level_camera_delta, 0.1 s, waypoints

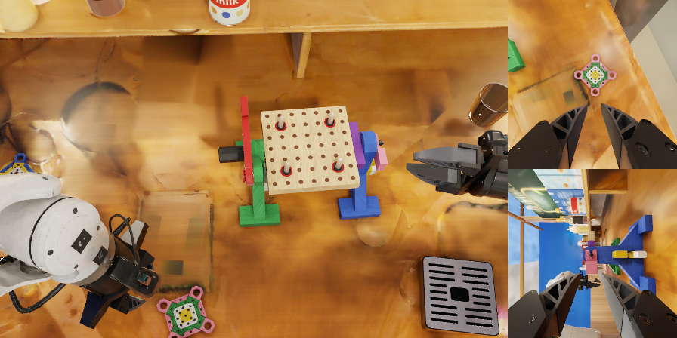R 262 656 305, -98 0 20, 0 100 0, 35. L -168 708 124, 21 98 -8, -38 0 -93, 32. Camera 784, 0 91 42, 100 0 0

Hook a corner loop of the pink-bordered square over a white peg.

R500500500500500501501 L497509498500499500499
